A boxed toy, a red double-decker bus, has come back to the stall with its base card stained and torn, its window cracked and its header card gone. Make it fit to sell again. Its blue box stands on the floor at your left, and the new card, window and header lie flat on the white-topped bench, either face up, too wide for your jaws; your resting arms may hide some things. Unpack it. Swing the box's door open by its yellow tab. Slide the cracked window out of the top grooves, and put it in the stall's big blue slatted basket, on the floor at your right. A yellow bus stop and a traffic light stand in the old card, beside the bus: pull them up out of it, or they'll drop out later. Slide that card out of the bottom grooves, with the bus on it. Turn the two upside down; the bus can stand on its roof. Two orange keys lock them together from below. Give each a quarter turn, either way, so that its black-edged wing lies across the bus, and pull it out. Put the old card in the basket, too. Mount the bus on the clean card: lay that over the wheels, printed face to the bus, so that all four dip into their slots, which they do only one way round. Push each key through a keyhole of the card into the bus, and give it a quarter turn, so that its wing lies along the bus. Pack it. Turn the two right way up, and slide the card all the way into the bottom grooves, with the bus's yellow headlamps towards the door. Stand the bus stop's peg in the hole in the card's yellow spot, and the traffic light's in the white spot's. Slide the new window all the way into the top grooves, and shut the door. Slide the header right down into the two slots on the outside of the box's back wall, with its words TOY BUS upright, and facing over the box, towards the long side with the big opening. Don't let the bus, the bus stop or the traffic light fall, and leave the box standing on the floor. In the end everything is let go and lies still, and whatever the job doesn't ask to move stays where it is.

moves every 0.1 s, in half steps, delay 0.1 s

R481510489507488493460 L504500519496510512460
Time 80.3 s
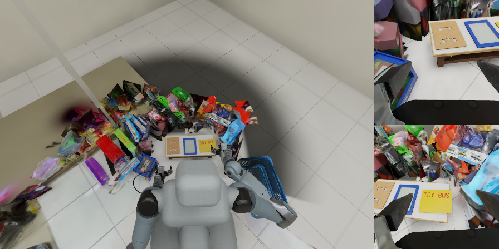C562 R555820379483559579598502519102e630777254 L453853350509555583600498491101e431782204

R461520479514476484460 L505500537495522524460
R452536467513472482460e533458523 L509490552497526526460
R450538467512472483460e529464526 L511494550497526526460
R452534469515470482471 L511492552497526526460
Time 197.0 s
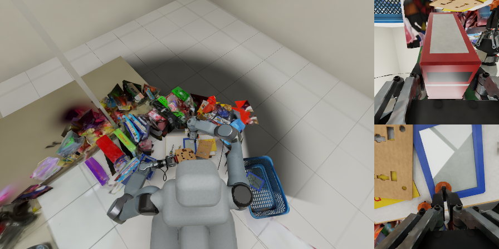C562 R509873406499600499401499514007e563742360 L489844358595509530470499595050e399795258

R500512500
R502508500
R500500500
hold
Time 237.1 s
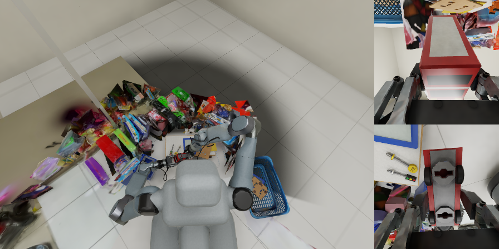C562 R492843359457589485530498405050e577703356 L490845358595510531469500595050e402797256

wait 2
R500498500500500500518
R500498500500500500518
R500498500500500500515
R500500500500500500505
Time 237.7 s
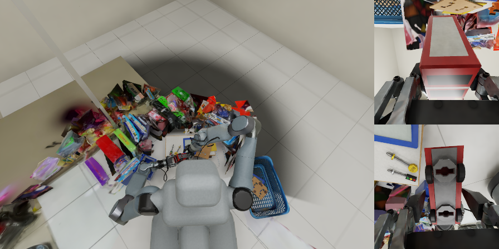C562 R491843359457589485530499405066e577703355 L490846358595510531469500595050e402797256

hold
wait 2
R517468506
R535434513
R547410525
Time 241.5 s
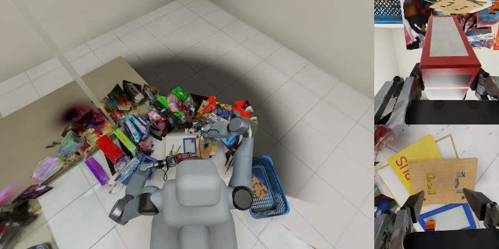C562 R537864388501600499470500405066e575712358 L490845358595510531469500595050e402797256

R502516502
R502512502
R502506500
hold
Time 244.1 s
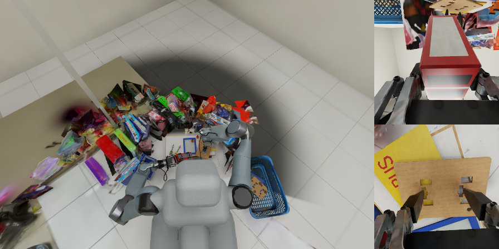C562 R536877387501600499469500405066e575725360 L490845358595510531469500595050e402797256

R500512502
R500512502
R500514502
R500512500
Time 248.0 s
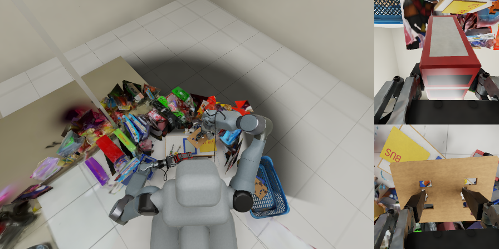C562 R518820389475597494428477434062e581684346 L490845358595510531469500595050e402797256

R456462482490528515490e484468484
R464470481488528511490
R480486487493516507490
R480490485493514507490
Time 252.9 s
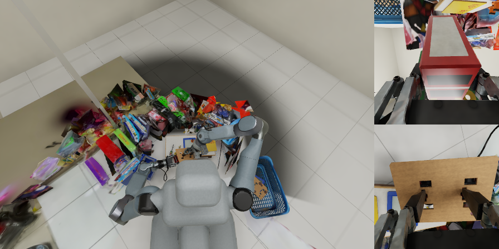C562 R496837358458589484415455473061e584700353 L490845358595510531469500595050e402797256

R492512501e509522505
R494506499e512518502
hold
R500500500
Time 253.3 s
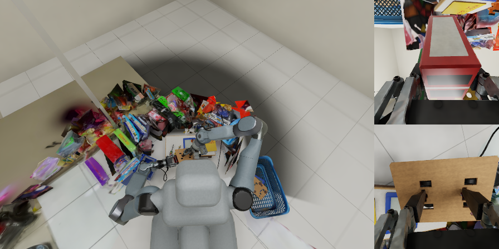C562 R495838359458589484415455473061e584703354 L490846358595510531469500595050e402797256

hold
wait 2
R500500500500500500514
R500500500500500500506
hold
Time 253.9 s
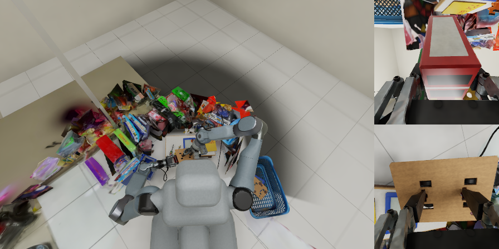C562 R495838359458589484415455473068e585703353 L490845358595510531469500595050e402797256

hold
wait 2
R519456507
R540414516
R530436518
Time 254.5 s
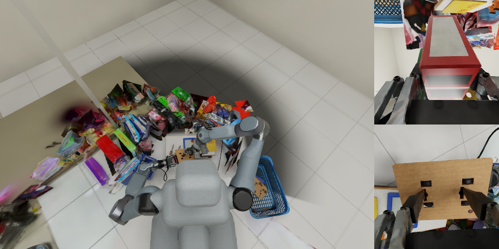C562 R498830360457589483415454473067e587700352 L490845358595510531469500595050e402797256

R509480507
R503502494
R503500496
R503500496
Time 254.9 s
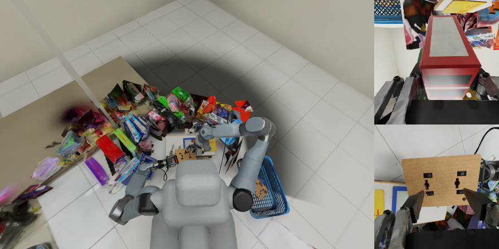C562 R499827361457589484415454473067e590695349 L490845358595510531469500595050e402797256

R503500496
hold
hold
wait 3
R508494529499506492460
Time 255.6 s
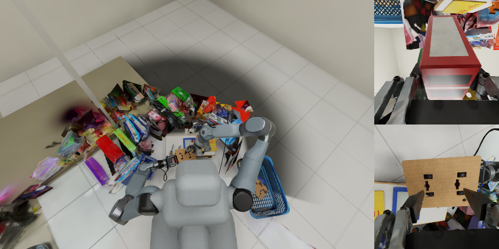C562 R500827360457589484415455473067e589694349 L490845358595510531469500595050e402797256

R514486558500512486460
R510482572504512486465
R510496572502512484484
R510510574502514482494
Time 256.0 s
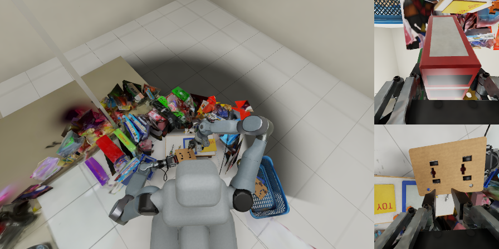C562 R502825371466593487409464481022e584692349 L490845358595510531469500595050e402797256

R509516580502516482500
R506512547501510490500e488522513
R506522545503510490500e494534515
R503534551502514486500
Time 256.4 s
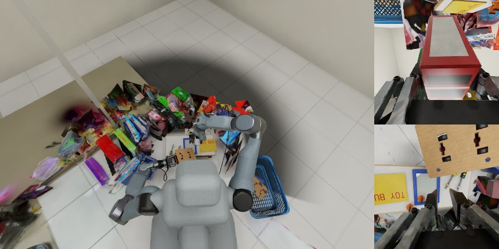C562 R505829383475596491404474489021e577695352 L490845358595510531469500595050e402797256

R502538561502516484500
R503524541501510490500e492542517
R507534539501510490500e502554518
R500548542501514490500
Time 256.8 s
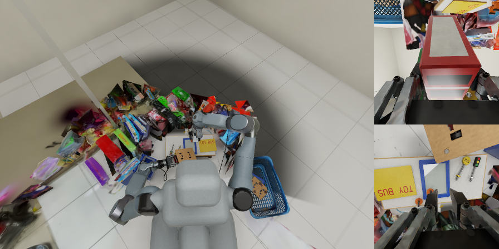C562 R507835392484598493401484498021e572702356 L490845358595510531469500595050e402797256

R502556547504514486500
R504536531503508490500
R504540527503508492500e500560512
R506554533504512488500e498578514
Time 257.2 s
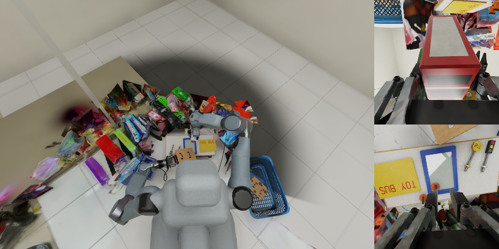C562 R508844400492600497400493504021e567712359 L490845358595510531469500595050e402797256

R498562528501514492500
R495540522501508494500
R500534516501506496500
R500536512e506550503
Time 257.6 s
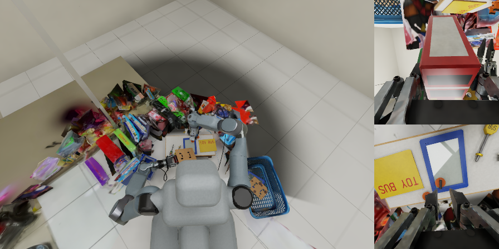C562 R508853404497600498401497511021e566723361 L490845358595510531469500595050e402797256

R503538506502502498500e512554502
R496530503500504500500
R496522503
R497516506500502498500
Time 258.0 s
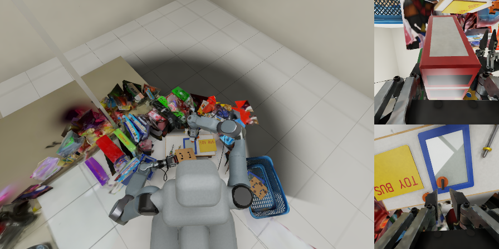C562 R509859405499600499401499513021e566730361 L490845358595510531469500595050e402797256

R497516504e504528499
R497516504e506530499
R496518501500504502500
R499514504
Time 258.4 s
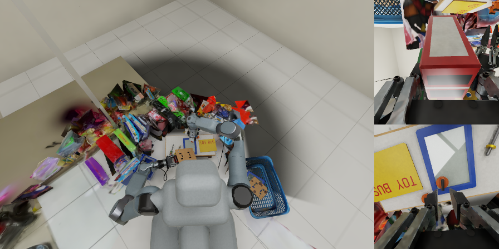C562 R509862406500600499401500514021e566734361 L490845358595510531469500595050e402797256

R499508504
R498504502
hold
hold
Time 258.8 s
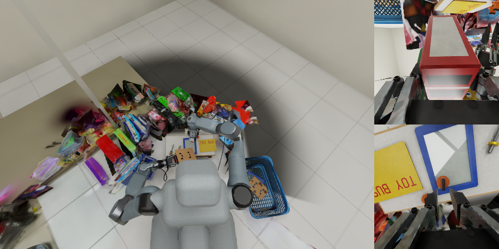C562 R509864406500600499401500514021e565736360 L490845358595510531469500595050e402797256

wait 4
R498516500
R498530500
R500534498
R504528499
R504522501
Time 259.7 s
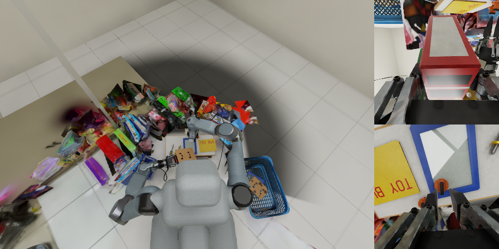C562 R508869406499600499401499514021e564739360 L490845358595510531469500595050e402797256

R504518501
R502512500
R504512501
R502514500
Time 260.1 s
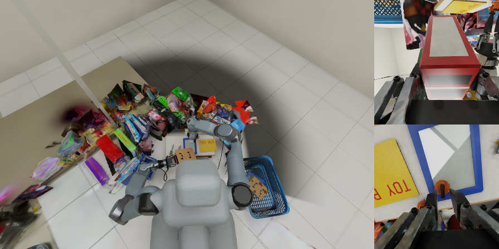C562 R508872406499600499401499514021e562742360 L490845358595510531469500595050e402797256

R504516499
R502512498
R504506501
hold
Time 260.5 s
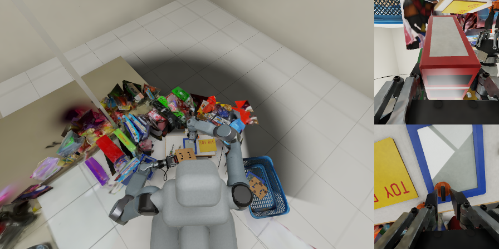C562 R508874406499600499401499514021e562743360 L490845358595510531469500595050e402797256

R502500500500500498479
R502500500500498498479
R502500500500500500489e506508499
R504500501500500500495e508508499
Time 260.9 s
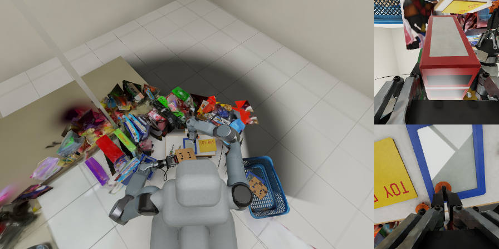C562 R508874406500600499401500513006e562743360 L490845358595510531469500595050e402797256

R502502498500500500495
R500500498500500500495
hold
hold
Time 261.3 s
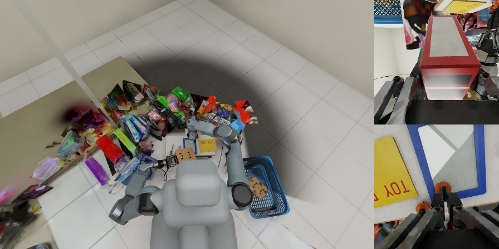C562 R508874406500600499401500514006e564741360 L490845358595510531469500595050e402797256

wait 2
R502456500
R502412498
R489388492499494506495
R481392473498488512495
R480398457496484516495
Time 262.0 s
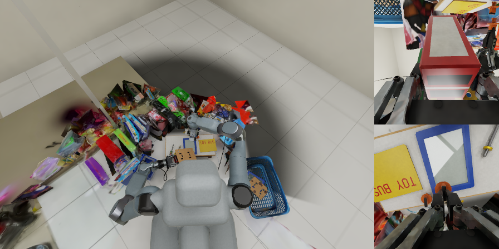C562 R508855403496600498401497511006e571731360 L490845358595510531469500595050e402797256

R478400451496482518495
R475404444497480520495
R476408438497480520495
R475416430497480522495
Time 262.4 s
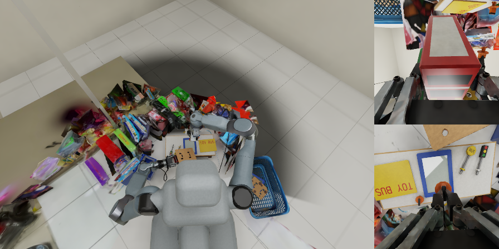C562 R503836392483598494401483498006e584719357 L490845358595510531469500595050e402797256

R474420424497478524495
R478440426499480520495
R479456433500484518495
R481466433498484516495
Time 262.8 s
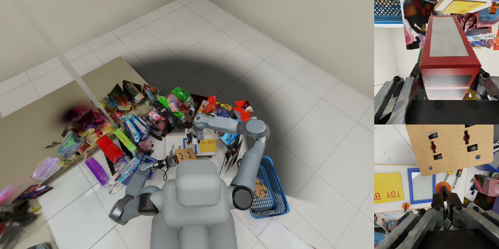C562 R499824378470595489406468486006e595713352 L490845358595510531469500595050e402797256

R483474431500484516495e533484480
R481480431502486518495e531486482
R489488434500486514495
R494494455499490508495
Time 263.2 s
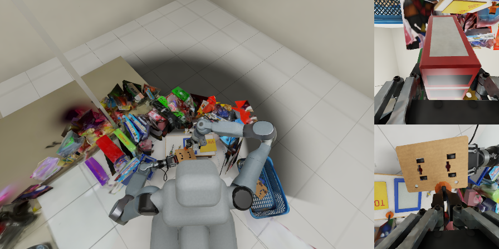C562 R495819365460591486413458476006e601712349 L490845358595510531469500595050e402797256

R490510472499496504495
R486522484499498504495
R486526482
R488522486e485500508
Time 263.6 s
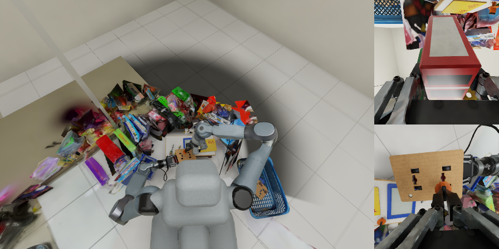C562 R493822361458589485414455475006e602713349 L490845358595510531469500595050e402797256

R489518490500498500495e485496508
R495514493
R495512495500498502495
R495514493
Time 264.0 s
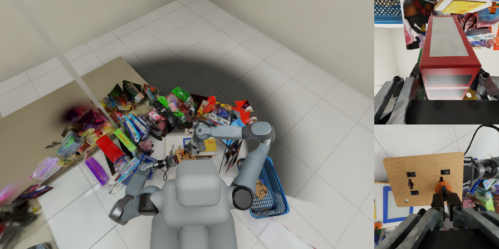C562 R491825359457589484415454473006e600714350 L490845358595510531469500595050e402797256

R495516493
R495512495
R498508498e492492503
R500504500e494490501
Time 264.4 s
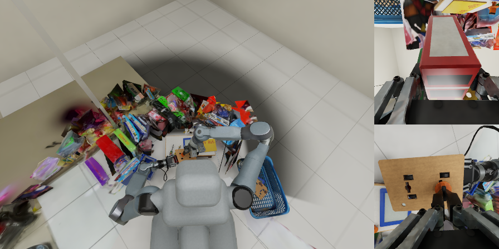C562 R490827358457589484415454474006e599716351 L490845358595510531469500595050e402797256

R501502504
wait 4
R502500502
R502502502
hold
R502504500
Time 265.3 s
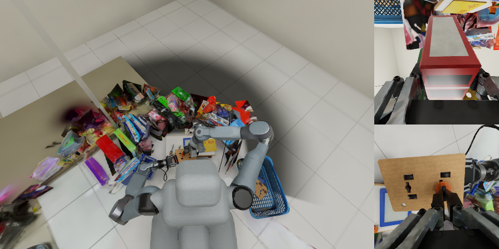C562 R490827359457589484415454473006e598715351 L490845358595510531469500595050e402797256

R502504500
R500506500
R500506500
R498506498
R498506498
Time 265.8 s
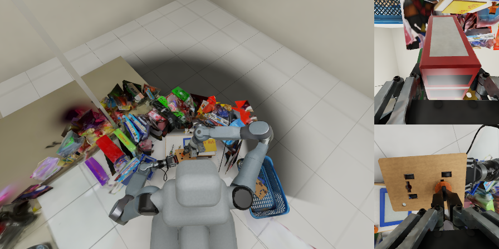C562 R490828359457589484415454473006e598715351 L490845358595510531469500595050e402797256

R498506498e492492503
R498508498e492490503
R500506500
R500506502
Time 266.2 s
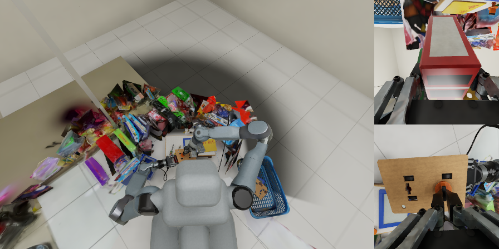C562 R489829358457589484415454473006e596714352 L490845358595510531469500595050e402797256

R498506500
R496508499
R496510497
R496510499
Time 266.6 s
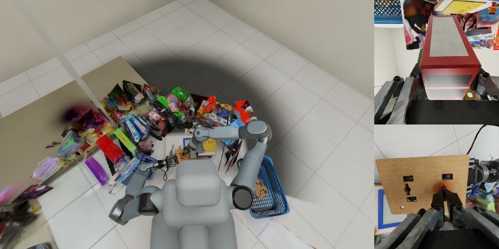C562 R489830358457589484415454473006e596715352 L490845358595510531469500595050e402797256

R496510499
R498506500
hold
R500500500
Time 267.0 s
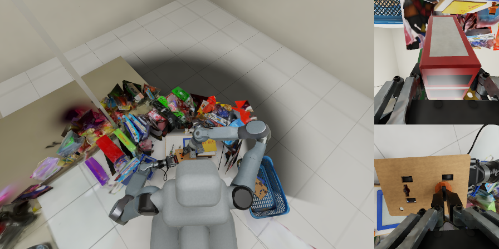C562 R488831358457589484415454473006e595716353 L490845358595510531469500595050e402797256

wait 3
R500500500481540493494
R500500500461580487494
R500500500456590484494
R500500500456590484494e500502500
R500500502458588484494e502506500
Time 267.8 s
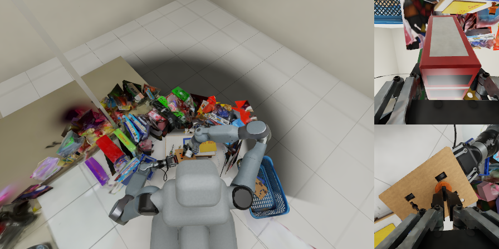C562 R488831358456588484417467545006e596717352 L490845358595510531469500595050e402797256

R500500502458588484494
R500500502456590484494
R500500502456590484494
R500500502475552493494
